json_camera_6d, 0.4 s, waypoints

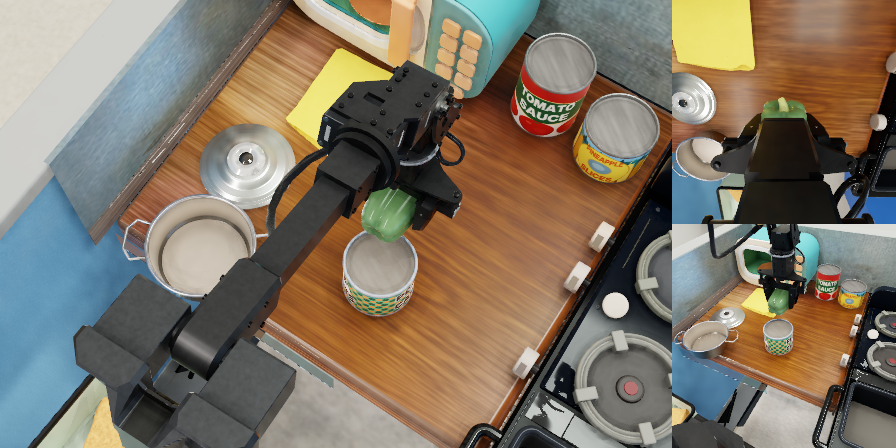R 52 -21 820, -2 43 90, 84 49 -22, 43. Camera 840, 0 -41 -91
{"arm": {"position": [0.052, -0.021, 0.820], "rotation": [0.538, -0.756, 0.373, 0.843, 0.493, -0.218], "gripper": 0.043}}

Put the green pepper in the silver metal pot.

{"arm": {"position": [-0.113, -0.008, 0.820], "rotation": [0.850, -0.477, 0.223, 0.526, 0.772, -0.357], "gripper": 0.000}}
